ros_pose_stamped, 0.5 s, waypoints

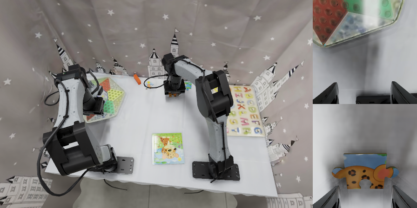R 374 -38 21, 0 0 -100, 16 -99 0, 54. L 189 306 131, -2 0 -100, 0 -100 0, 55. Camera -120 20 827, 47 3 -88, 6 -100 0
right_pose: {position: {x: 0.3741, y: -0.0381, z: 0.0214}, orientation: {x: 0.997, y: 0.081, z: 0.002, w: 0.001}}
right_gripper: {position: 0.0542}
left_pose: {position: {x: 0.1888, y: 0.3056, z: 0.1313}, orientation: {x: 1.000, y: 0.001, z: -0.008, w: 0.002}}
left_gripper: {position: 0.0552}

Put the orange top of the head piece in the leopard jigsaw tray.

right_pose: {position: {x: 0.3756, y: -0.0374, z: 0.0126}, orientation: {x: 0.996, y: 0.088, z: -0.001, w: 0.002}}
right_gripper: {position: 0.0554}
left_pose: {position: {x: 0.1882, y: 0.3051, z: 0.1316}, orientation: {x: 1.000, y: -0.001, z: -0.008, w: 0.003}}
left_gripper: {position: 0.0545}
